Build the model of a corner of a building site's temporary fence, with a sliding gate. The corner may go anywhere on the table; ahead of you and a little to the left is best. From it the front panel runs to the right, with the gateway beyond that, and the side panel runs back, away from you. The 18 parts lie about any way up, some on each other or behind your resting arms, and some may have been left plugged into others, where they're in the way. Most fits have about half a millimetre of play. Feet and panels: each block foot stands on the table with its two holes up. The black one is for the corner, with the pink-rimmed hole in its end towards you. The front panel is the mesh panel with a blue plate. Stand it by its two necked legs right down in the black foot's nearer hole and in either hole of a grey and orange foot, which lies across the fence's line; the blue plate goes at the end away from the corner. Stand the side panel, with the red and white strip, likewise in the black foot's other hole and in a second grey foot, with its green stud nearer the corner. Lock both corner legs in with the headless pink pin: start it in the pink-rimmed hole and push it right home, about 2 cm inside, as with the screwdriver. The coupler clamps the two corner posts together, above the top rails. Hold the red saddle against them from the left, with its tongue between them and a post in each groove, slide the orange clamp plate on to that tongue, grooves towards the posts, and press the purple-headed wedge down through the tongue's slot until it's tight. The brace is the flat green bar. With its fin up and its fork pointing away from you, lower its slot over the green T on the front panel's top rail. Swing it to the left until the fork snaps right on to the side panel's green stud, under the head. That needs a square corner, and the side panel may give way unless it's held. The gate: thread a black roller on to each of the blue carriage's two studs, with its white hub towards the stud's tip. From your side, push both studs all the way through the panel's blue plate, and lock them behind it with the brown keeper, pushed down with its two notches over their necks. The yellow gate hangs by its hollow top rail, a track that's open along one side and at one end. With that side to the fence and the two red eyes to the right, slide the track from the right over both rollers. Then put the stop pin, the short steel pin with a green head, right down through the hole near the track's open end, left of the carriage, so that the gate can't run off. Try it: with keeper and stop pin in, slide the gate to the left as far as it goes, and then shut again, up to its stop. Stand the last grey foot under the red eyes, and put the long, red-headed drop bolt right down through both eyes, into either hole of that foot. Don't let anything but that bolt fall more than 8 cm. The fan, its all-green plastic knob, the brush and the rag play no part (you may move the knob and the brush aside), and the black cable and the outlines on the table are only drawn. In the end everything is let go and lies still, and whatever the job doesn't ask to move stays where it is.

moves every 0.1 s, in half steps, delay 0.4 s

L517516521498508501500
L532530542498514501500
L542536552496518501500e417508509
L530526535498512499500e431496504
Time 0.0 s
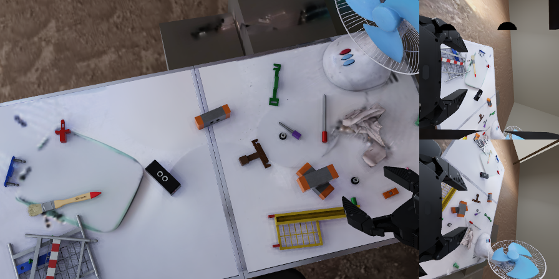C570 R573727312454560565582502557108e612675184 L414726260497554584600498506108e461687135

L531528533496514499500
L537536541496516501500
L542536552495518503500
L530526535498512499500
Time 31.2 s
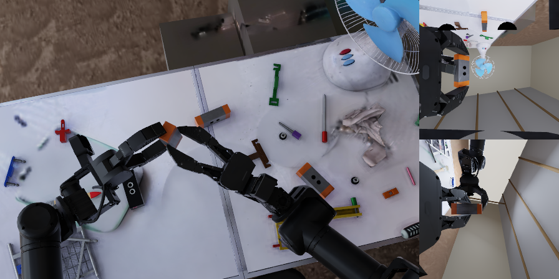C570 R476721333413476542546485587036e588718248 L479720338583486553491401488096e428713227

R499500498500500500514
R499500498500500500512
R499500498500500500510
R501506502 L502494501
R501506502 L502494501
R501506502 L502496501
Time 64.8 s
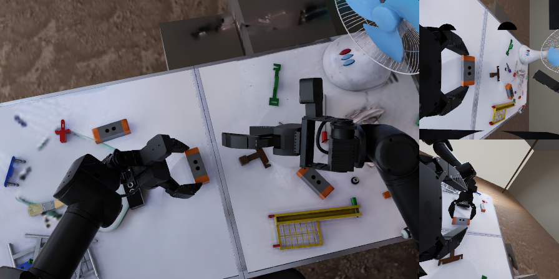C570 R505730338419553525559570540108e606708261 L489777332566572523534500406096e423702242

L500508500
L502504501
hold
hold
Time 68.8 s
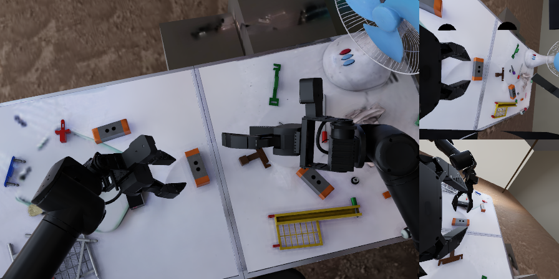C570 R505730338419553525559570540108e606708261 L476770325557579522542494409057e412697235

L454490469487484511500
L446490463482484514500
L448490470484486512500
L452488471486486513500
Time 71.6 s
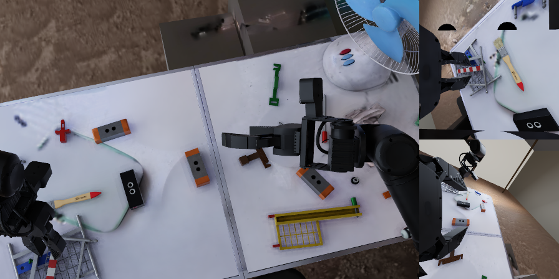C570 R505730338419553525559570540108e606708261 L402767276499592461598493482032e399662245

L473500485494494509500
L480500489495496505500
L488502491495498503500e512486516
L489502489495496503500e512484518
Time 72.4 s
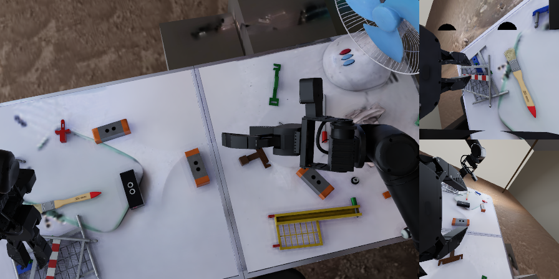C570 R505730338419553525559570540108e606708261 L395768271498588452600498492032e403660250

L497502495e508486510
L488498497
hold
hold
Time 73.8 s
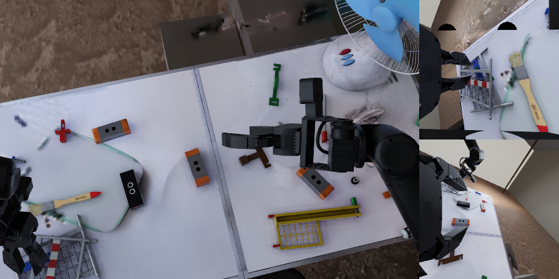C570 R505730338419553525559570540108e606708261 L392773267496587451600501493032e404659252

L503512490
L500512492
L500510492e505492505
L502506494500502500469e504490507
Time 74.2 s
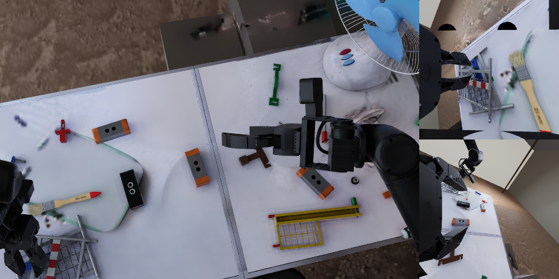C570 R505730338419553525559570540108e606708261 L391775266494587451600502493032e405658253

L497500497499502502469
L499500498500500500478
L498500499500500500491
L500500500500500500491
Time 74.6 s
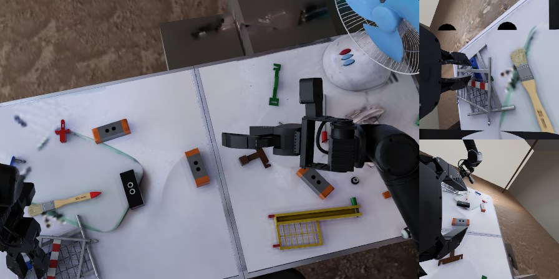C570 R505730338419553525559570540108e606708261 L391777265495587451600502493028e405659253

L500500500500500500491
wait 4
R496526484506488491500 L500478500
R491554471512478485500 L500454500
R493544473507482487500 L499460502
R491542473508480486500 L510458517512512501491
R491554471513474483500 L518448525520522501491
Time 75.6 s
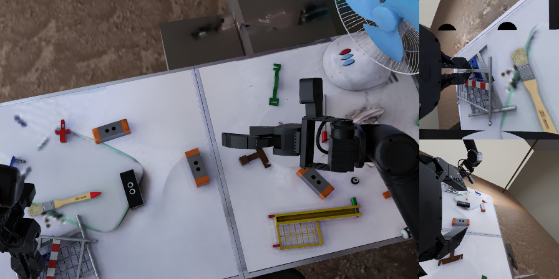C570 R505731338419554525559569542108e606708261 L391776265494587451600502492010e405657253

R489564462513470481500 L527434538527526501491e465420451
R490566460513472481500 L530436541527528501491e472428451
R492538475507482487500 L517460521516516500491
R493528480504486491500 L517460523516516500491
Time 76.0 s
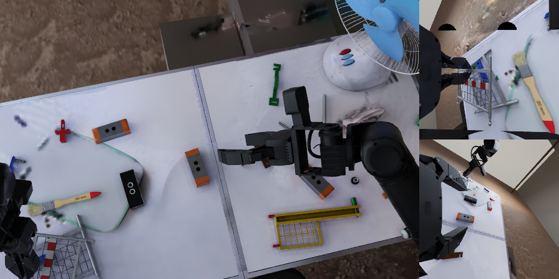C570 R504741333422560517558560555108e607706263 L391768266490589455599505487010e401650249

R496530484509486490500 L520448532522524502491
R498524485506490493500 L519460528518518501491
R494522484504488493500 L520460526518518501491
R494530484507486489500 L521450530522524502491
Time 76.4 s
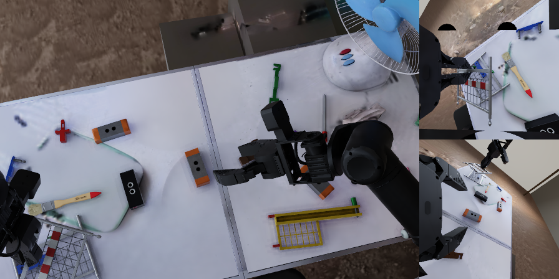C570 R502751327427567510554549568108e608705266 L395757272483594471596509474010e396638240

R497522487504490493500 L519460528518516501491
R500508492 L520460526518516501491
L521450530522524504491
L518458527518518503491
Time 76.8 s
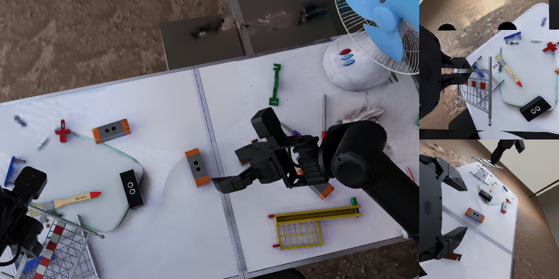C570 R501756324430571507551543575108e608704268 L398749278479597487591515462010e392633232

L520458526518518501491
L519450530522524502491
L521460524516516500491
L519458524518516503491
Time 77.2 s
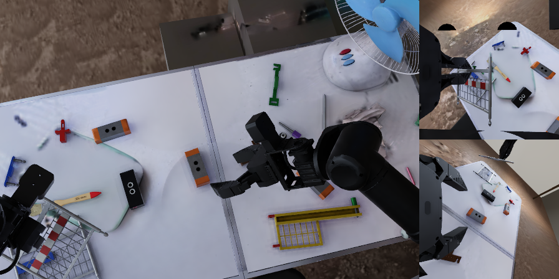C570 R500758323431572506549541577108e608703269 L401740284476597504585522452010e390630224

L521448530524524504491
L519460522516518500491
L519460522516518500491
L520448532524524504491
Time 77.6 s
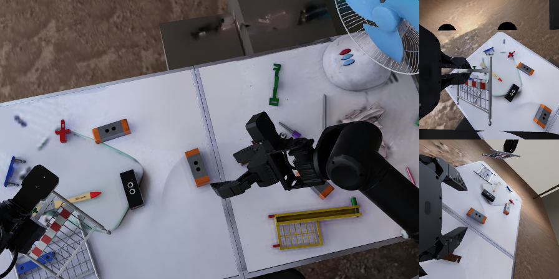C570 R501758323431572506549541577108e608703269 L404732289476595519578530445010e388629217

L521460522516516502491
L522462520516516500491
L520450532524524502491
L523458531524524502491
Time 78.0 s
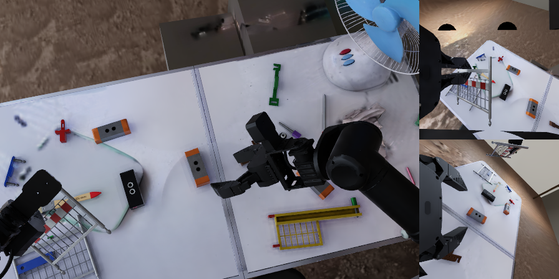C570 R501758323431572506549541577108e608703269 L407723294478591535569540439010e386630209

L522478520518518501491
L520488518515516500491
L518486517514516502491
L521492524518520503491
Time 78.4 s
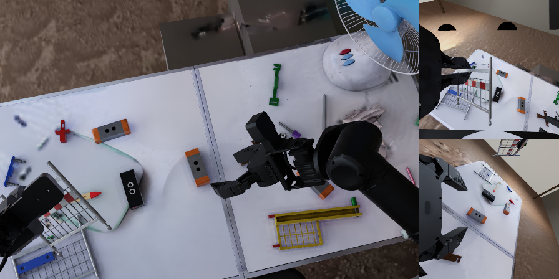C570 R501758323431572506549541577108e608703269 L410714301482584551559551437010e385634201

L525500529522524502491
L528516526523526500491e504574455
L528522526525526500491e506568460
L526534528523526500491
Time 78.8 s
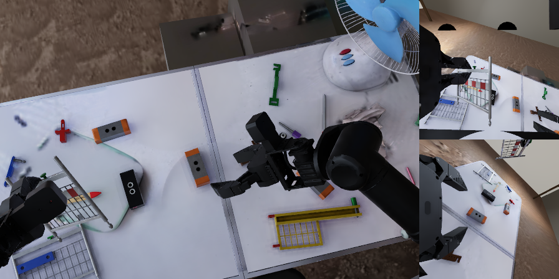C570 R501758323431572506549541577108e608703269 L413710305488577563550560437010e384641194

L521538530524526502491
L517540531524524502491
L519544528522526502491
L518540532524526504491
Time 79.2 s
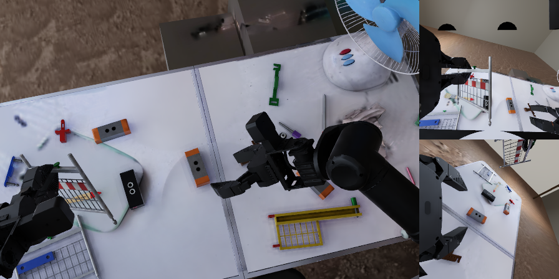C570 R501758323431572506549541577108e608703269 L419711313501563578536572441010e385652187

L515542531524526504491
L517542531524526504491
L517544531524526504491
L518542532523528506491
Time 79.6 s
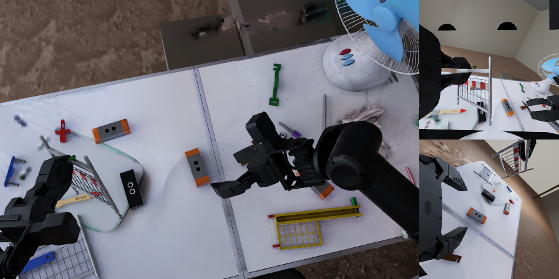C570 R501758323431572506549541577108e608703269 L424717320516547587524584451010e384652191

L518540534525526507491
L517538536526526505491
L519540536524528504491
L508526523514514504491
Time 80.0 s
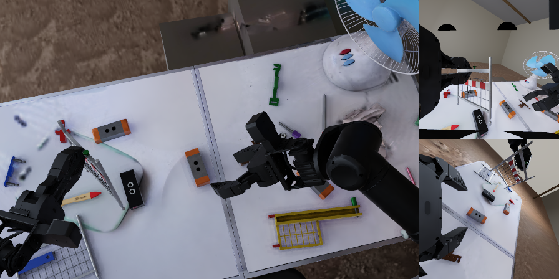C570 R501758323431572506549541577108e608703269 L429723327532530590513593465010e384648209

L507522520512512503491
L513518522518516501491
L512520524516516502491
L503516513508508502491
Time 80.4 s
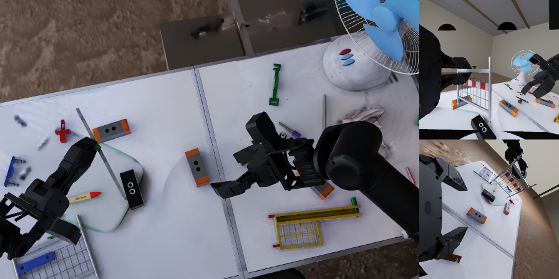C570 R501758323431572506549541577108e608703269 L433729334548516586505598480010e389653228

L503510513508506502491
L507508512510508501491
L509510513508510500491
L503510511506506500491
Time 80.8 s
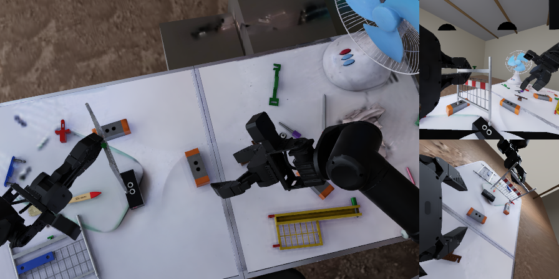C570 R501758323431572506549541577108e608703269 L436733337556508582502599489010e393659237

L503506511506504502491
L506506508506506502491
L506504508506506500491
L504506509506506500491
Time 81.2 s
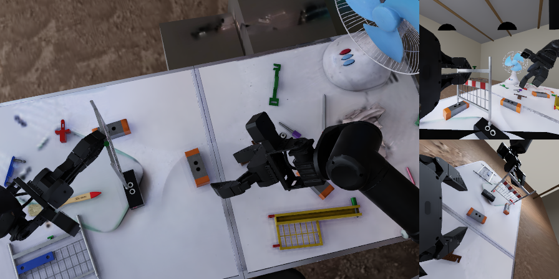C570 R501758323431572506549541577108e608703269 L437734339561504579501600495010e397663242

L503506505
L501502504
hold
hold
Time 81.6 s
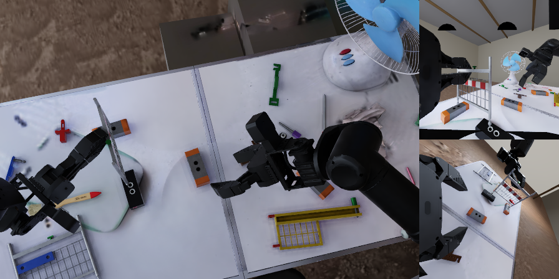C570 R501758323431572506549541577108e608703269 L438736341564501577500600499010e400666245

hold
hold
hold
hold
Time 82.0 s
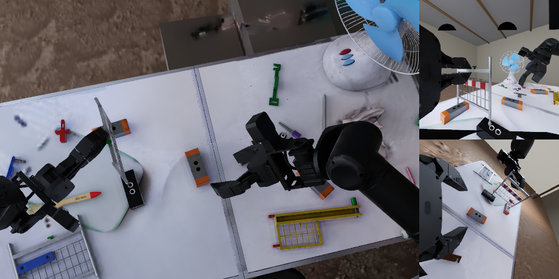C570 R501758323431572506549541577108e608703269 L438736341565500576500600500010e402668247

hold
L502500499
L505502497501498498491
L505508497
L501512498
L499514498
L498512499
L500512500
L500512500
L500514500
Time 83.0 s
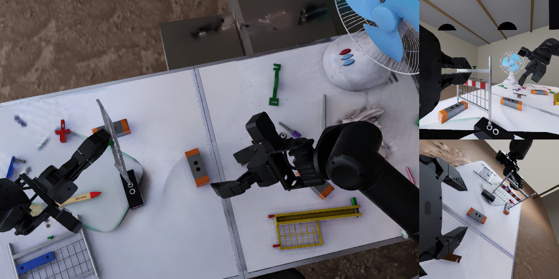C570 R501758323431572506549541577108e608703269 L439738341564499576501600500010e402669246

L500516500
L500514500
L500512500
L500510500
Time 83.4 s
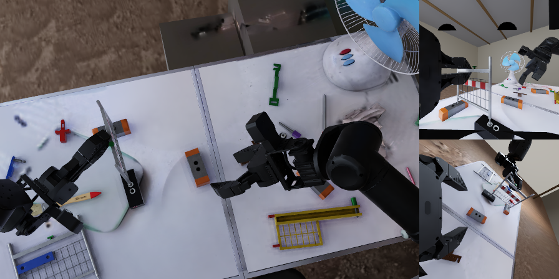C570 R501758323431572506549541577108e608703269 L439740341564499577501600501010e404671247

L500510500
L500512500
L500510500
L500504500
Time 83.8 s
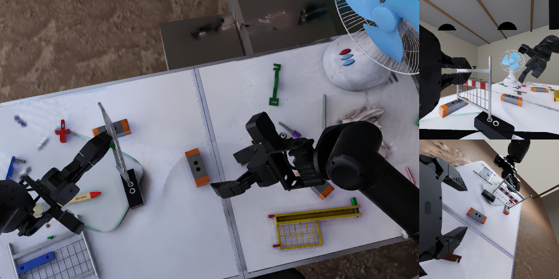C570 R501758323431572506549541577108e608703269 L439742341564499576501600500010e405674248

hold
hold
hold
L500502500500500500514
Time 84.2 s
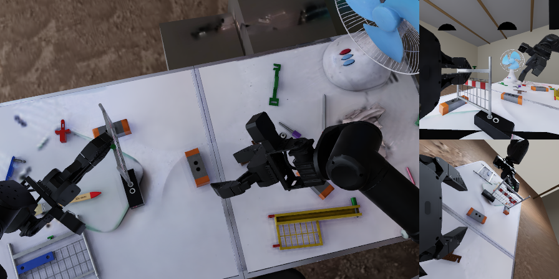C570 R501758323431572506549541577108e608703269 L439744341564499576501600500010e407676248

L500502500500500500510
L501502498500500500508
hold
hold
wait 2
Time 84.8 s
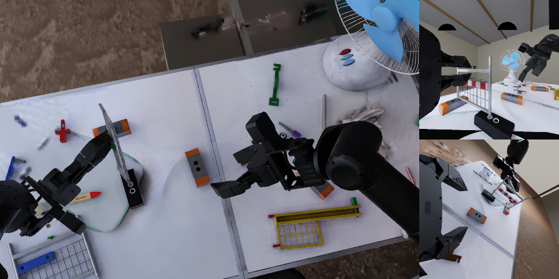C570 R501758323431572506549541577108e608703269 L439744341564499576501600501017e407676248

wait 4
L481500478
L464500457
L454510446485492502512
L460516448472484505512
L475508460472484503510
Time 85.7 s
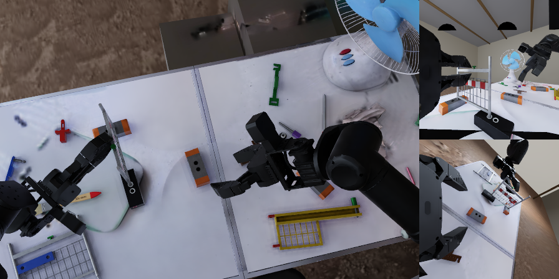C570 R501758323431572506549541577108e608703269 L438744340565499576501600501018e405675247

L491504473477488500500
L492508477475488502500
L484512473472486503500
L485510471470484502500e470470442
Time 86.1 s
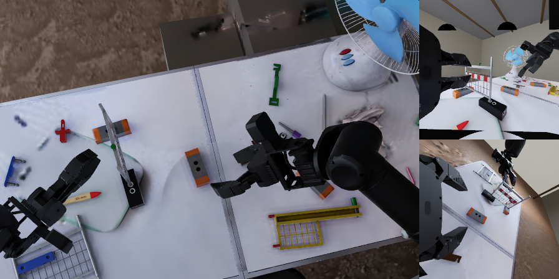C570 R501758323431572506549541577108e608703269 L429747330558511580499599488027e397668239

L485512469470484504500e473472439
L487506472470484502500
L489508472470484502500
L483512469468482504500
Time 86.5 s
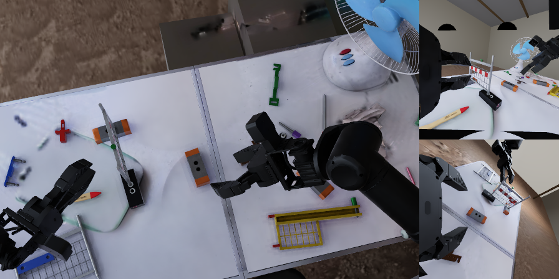C570 R501758323431572506549541577108e608703269 L426751325550528582499595468030e390660231

L485512469468482504500
L487510472470484504500
L485512469468484504500
L483512469468484504500e494492469
